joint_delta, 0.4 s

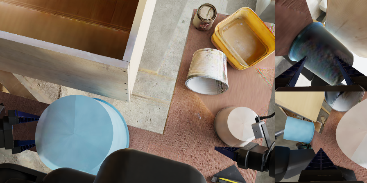R joints 3 -43 -11 -99 -101 91 -116, 240 -222 110, 10 84 -54, 41 -52 -75, 0. L joints 33 64 -4 -82 153 76 101, 153 317 111, 40 -85 -35, 61 -4 79, 103. Camera 133 2 1083, 22 6 -97, 26 -97 0

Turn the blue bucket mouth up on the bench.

L510490486417480444479500
